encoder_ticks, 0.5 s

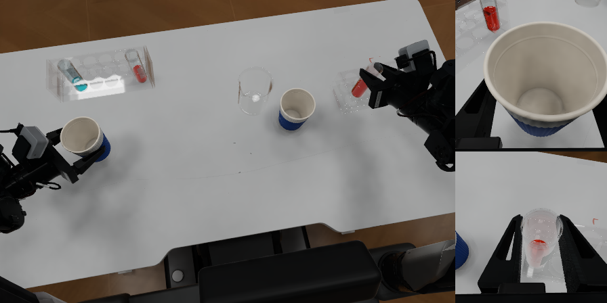R joints -4 95 -31 -42 16 -8, 398 -317 151, 88 22 -41, 24 -97 -1, 29. L joints 16 113 -29 -49 -66 32, 361 281 110, 57 -78 -27, -81 -59 2, 71. Camera 84 38 720, 32 -5 -95, -17 -99 0
2004,3130,1696,1566,2236,1962,29,2233,3329,1717,1494,1299,2415,71

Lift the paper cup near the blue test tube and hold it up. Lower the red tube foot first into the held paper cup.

2004,3062,1590,1724,2238,1964,26,2234,3226,1633,1665,1297,2415,69
